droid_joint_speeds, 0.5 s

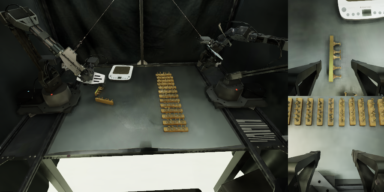R joints -73 -52 60 33 73 -79, 95 -322 161, 1 57 -82, 100 -1 1, 54. L joints -16 -15 64 51 57 -127, 89 271 60, 62 -13 -77, -19 -98 1, 53. Camera -696 24 588, 79 -3 -62, -4 -100 -1

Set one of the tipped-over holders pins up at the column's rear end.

[0.00, 0.00, 0.00, 0.00, 0.00, 0.00, 0.00, 0.01, 0.38, 0.10, 0.30, -0.29, -0.49, 0.02]
